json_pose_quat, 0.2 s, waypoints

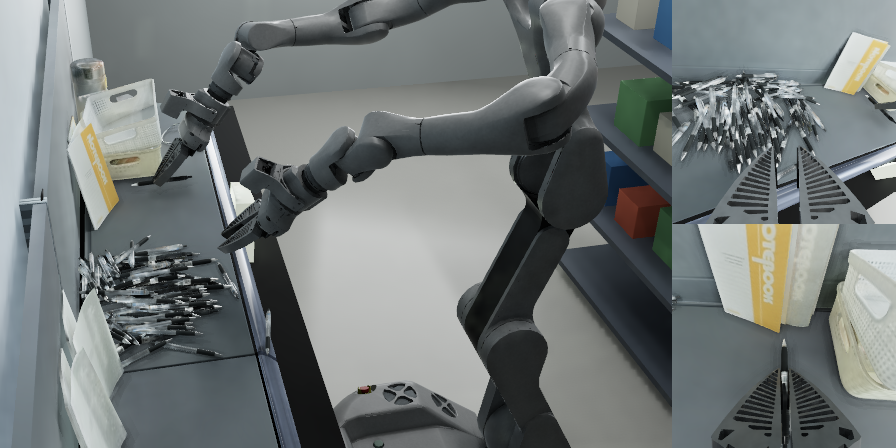R 647 -261 38, 61 4 -79, 5 -100 -1, 8. L 540 180 118, 62 -40 -68, -31 -91 26, 28. Base. Camera 688 1753 1069, -19 -84 -50, -97 22 0
{"right": {"position": [0.647, -0.261, 0.038], "rotation": [0.012, -0.946, -0.024, -0.322], "gripper": 0.008}, "left": {"position": [0.540, 0.180, 0.118], "rotation": [0.182, 0.910, -0.098, 0.359], "gripper": 0.028}, "base": [0.000, 0.000, 0.000]}

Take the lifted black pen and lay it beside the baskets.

{"right": {"position": [0.649, -0.267, 0.025], "rotation": [0.011, -0.946, -0.023, -0.323], "gripper": 0.002}, "left": {"position": [0.549, 0.234, 0.121], "rotation": [0.143, 0.908, -0.154, 0.362], "gripper": 0.030}, "base": [0.000, 0.000, 0.001]}
